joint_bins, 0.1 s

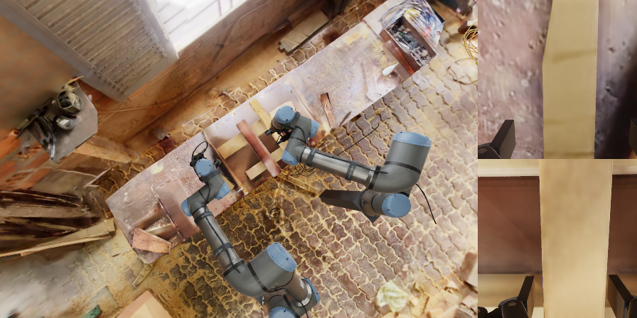R joints -67 -123 -83 -65 90 209, 682 -235 96, 0 0 -100, 12 99 0, 59. L joints -96 -136 -66 -67 90 -13, 751 177 51, 0 0 -100, 12 -99 0, 87. Camera 588 119 1370, 8 -8 -99, -67 -74 0

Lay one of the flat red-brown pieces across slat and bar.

127 133 130 122 128 131 254 128 128 128 128 128 128 255
